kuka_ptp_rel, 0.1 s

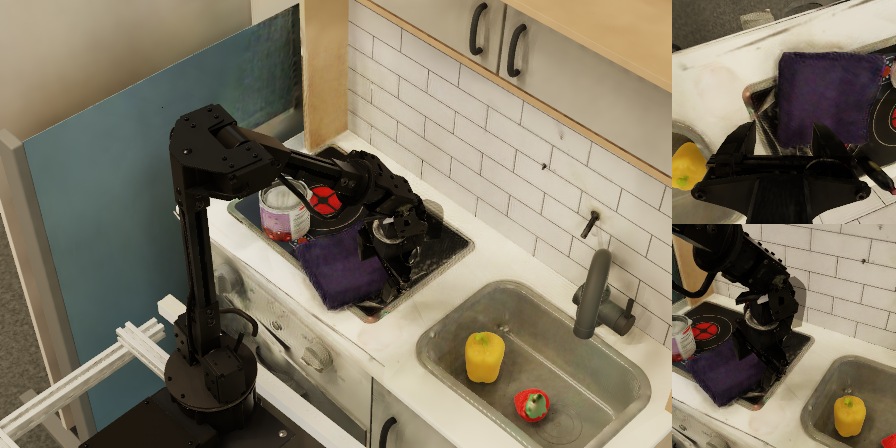R joints -10 1 39 21 46 -7, 256 -8 117, 11 20 -97, 29 93 23, 50. Camera -429 -626 1103, 50 51 -70, 71 -70 0

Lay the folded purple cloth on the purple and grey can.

PTP_REL {A1 0.53, A2 -0.01, A3 0.18, A4 0.25, A5 -0.06, A6 0.35}
GRIP(51.2)
